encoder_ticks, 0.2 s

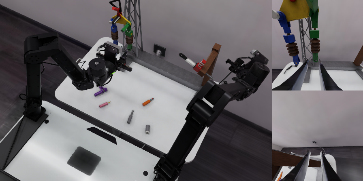R joints -19 112 77 8 -40 16, 543 -377 236, 85 38 -37, 14 -84 -53, 28. L joints -48 102 34 73 -45 2, 371 80 238, 100 -4 1, -4 -100 1, 29. Camera -399 -397 1233, 51 27 -82, 48 -88 0
1835,3322,2923,2137,1599,2228,28,1503,3211,2429,2876,1532,2073,29

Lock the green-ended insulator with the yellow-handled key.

1828,3330,2882,2183,1624,2169,28,1503,3211,2429,2876,1532,2073,31
